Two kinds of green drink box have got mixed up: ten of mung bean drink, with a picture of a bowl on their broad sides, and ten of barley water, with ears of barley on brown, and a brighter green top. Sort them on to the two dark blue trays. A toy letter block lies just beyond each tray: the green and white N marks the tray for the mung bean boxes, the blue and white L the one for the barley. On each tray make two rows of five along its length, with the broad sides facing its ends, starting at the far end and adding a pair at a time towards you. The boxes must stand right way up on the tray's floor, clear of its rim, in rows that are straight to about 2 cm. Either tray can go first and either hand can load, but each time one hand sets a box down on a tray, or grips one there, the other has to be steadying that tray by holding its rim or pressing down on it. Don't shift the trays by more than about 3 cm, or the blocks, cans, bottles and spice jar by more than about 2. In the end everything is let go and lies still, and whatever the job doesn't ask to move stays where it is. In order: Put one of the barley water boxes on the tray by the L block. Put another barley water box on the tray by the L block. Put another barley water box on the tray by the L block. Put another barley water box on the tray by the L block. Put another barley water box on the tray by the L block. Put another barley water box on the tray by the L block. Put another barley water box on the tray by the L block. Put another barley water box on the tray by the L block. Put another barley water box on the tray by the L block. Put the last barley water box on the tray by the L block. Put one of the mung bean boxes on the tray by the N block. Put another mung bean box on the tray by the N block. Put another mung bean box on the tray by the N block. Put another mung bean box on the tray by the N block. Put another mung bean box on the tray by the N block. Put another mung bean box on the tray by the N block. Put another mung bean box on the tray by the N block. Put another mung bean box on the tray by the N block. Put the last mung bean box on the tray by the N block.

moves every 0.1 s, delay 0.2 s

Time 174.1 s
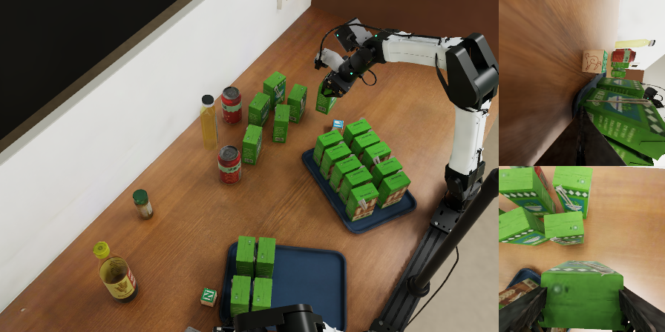C555 R550739486453586521550506586055 L489772334506545589507411544000

R476437441506496509490 L510522492490504498500
R475443438506496508490 L510522492490504498500
R475450436505497509490 L510522492490504498500
R476455435505498509490 L510522492490504498500
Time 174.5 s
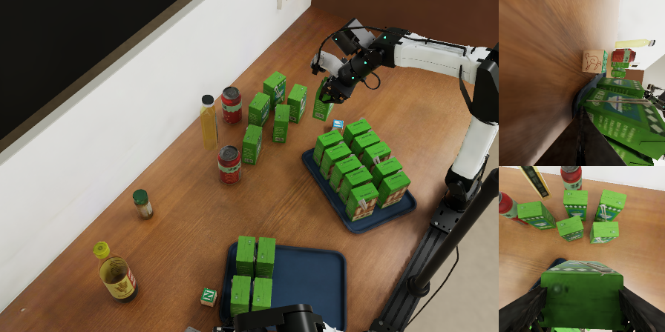C555 R543727464451585518542505590055 L489772334506545589507411544000

R479462435504498509490 L510522492490504498500
R483469434503498508490 L510521492490504498500
R488478434503499508490 L510521492490504498500
R492486433502499508490 L510521492490504498500
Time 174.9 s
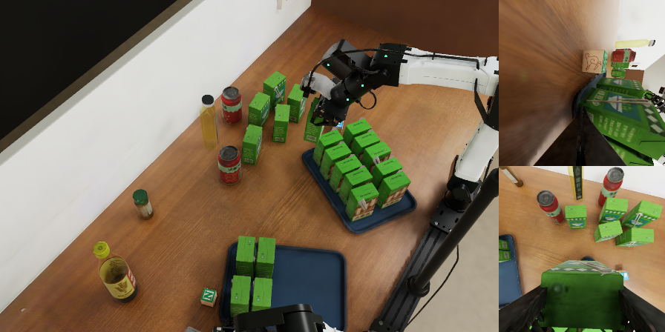C555 R535722439448584513533506594055 L489772334506545589507411544000

R495495434501499508490 L510521492490504498500
R494498436501500508490 L510521492490504498500
R493504437501500507490 L510521492490504498500
R489508437501500506490 L510521492490504498500
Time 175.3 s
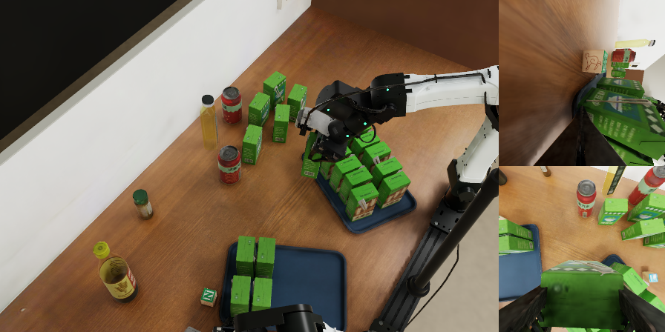C555 R533727412448585509525505597055 L489772334506545589507411544000

R483507437501500507490 L510521492490504498500
R478508436500500506490 L510521492490504498500
R476507436500500506490 L510521492490504498500
R470501435499500508490 L510520492490504498500
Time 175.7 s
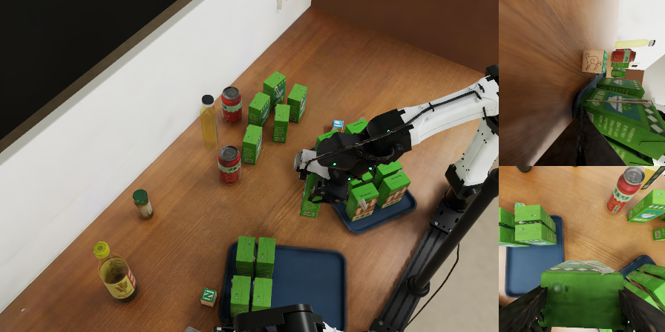C555 R531735388448585505518505598055 L489772334506545589507411544000

R463494434498501511490 L510520492490504498500
R461491433498501512490 L510520492490504498500
R462493434498501511490 L510520492490504498500
R463495435498501510490 L510520492490504498500
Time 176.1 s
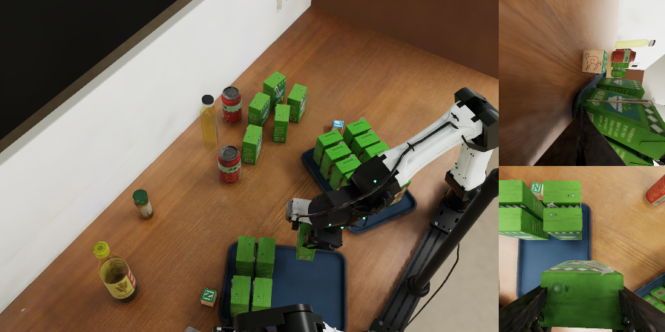C555 R526745365450586504513503599055 L489772334506545589507411544000

R466494446498502510490 L510520492490504498500
R470491456498502509490 L510520492490504498500
R474488471498503509490 L510520492490504498500
R476486480498503509490 L510520492490504498500
